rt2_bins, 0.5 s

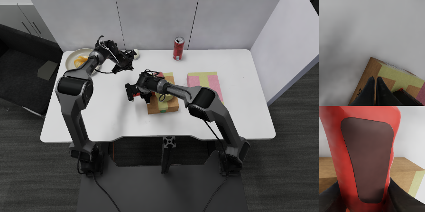R 330 84 89, 35 8 -93, 90 24 36, 31. L 437 153 149, 26 -33 -91, 52 -74 42, 0. Camera -187 14 934, 46 -1 -89, 0 -100 1

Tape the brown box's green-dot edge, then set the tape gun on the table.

0 120 114 164 128 128 128 255 128 128 128 128 128 128 255
